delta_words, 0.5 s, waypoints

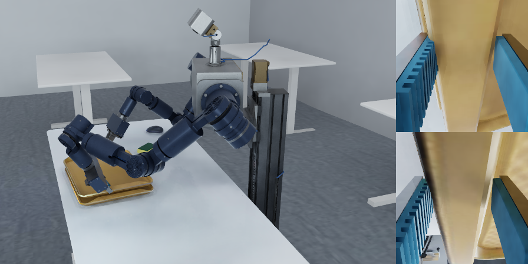R -448 775 1914, -50 81 -31, 44 -6 -90, 27. L -351 780 1502, 31 82 48, -41 -34 85, 25. Base. Head 0 52. Camera 870, 0 34 94, 100 0 0

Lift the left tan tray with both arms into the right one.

R down 18 away 2 tipaway 0 open 15 L down 19 away 1 tipaway 0 open 15 B500500500 E500499
